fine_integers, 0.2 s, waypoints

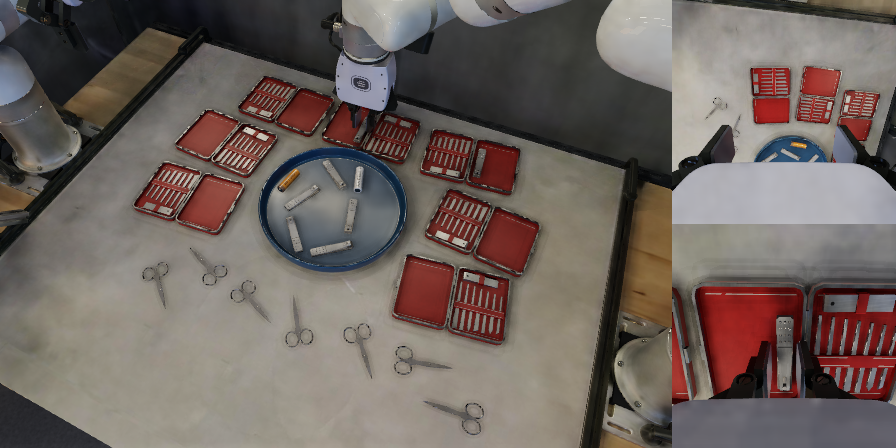R 285 19 27, 0 0 -100, 2 -100 0, 20. L 19 273 337, 8 9 -99, 99 7 8, 89. Camera -358 -215 703, 50 23 -83, 40 -91 -1
28512,1860,2676,-31393,-391,-33,1963,1851,27277,33682,-21309,-22897,-1899,8880

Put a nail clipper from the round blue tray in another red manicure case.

28553,1840,2676,-31415,-364,-51,2773,1851,27277,33682,-21309,-22897,-1899,8880
